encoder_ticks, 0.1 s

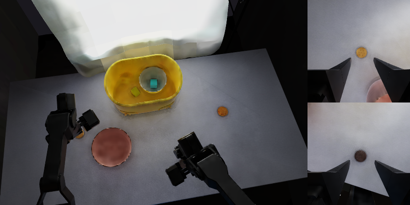R joints 22 92 62 -46 1 0, 308 -125 67, 25 8 -97, 37 -93 2, 62. L joints 1 126 108 -60 -6 -27, 478 278 62, 21 11 -97, 48 -88 0, 56. Camera 149 20 996, 41 -5 -91, -12 -99 0
2302,3089,2758,1529,2060,2052,62,2061,3485,3279,1371,1978,1745,56

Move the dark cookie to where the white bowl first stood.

2296,3090,2752,1528,2049,2045,63,2061,3485,3280,1371,1978,1745,56
